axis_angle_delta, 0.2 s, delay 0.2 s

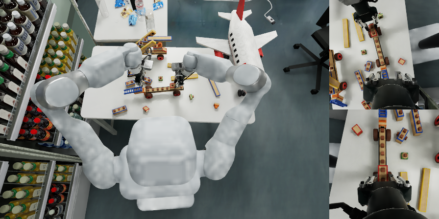R 513 -119 99, 0 26 -97, 100 3 0, 31. L 476 78 235, 3 -4 -100, -98 22 -4, 41. Camera -27 -25 1216, 32 -1 -95, -6 -100 -1

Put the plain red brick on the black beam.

right position: -0.1 0.1 -0.4; rotation: 0.72 -0.32 0.61 0.1; gripper: 0.0
left position: 0.0 0.0 0.0; rotation: 0.88 0.46 -0.04 0.1
